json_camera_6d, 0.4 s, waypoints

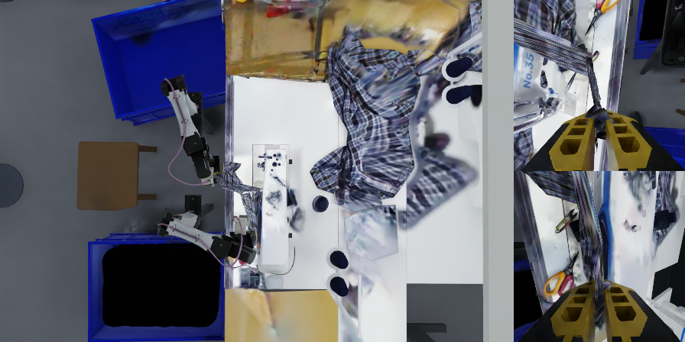R -22 261 1738, 48 -21 85, 87 0 -49, 7. L -166 2 1801, 40 41 82, -92 15 37, 9. Camera 2017, 0 -2 -100
{"right": {"position": [-0.022, 0.261, 1.738], "rotation": [-0.102, -0.979, -0.179, 0.873, -0.002, -0.488], "gripper": 0.007}, "left": {"position": [-0.166, 0.002, 1.801], "rotation": [-0.035, 0.899, -0.436, -0.916, 0.146, 0.374], "gripper": 0.009}}

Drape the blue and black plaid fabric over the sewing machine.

{"right": {"position": [-0.022, 0.261, 1.738], "rotation": [-0.102, -0.979, -0.179, 0.873, -0.002, -0.488], "gripper": 0.000}, "left": {"position": [-0.166, 0.002, 1.804], "rotation": [-0.035, 0.903, -0.428, -0.919, 0.140, 0.369], "gripper": 0.000}}
